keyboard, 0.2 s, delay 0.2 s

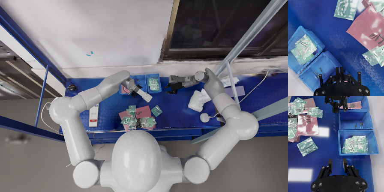R 159 1051 457, -71 71 0, -10 -10 99, 28. L -39 1077 442, 26 96 11, -55 24 -80, 2. Camera 1163, 0 93 36, 100 0 0

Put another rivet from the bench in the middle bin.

R> x1 L> d2 w27 k1 q7 l2 x2
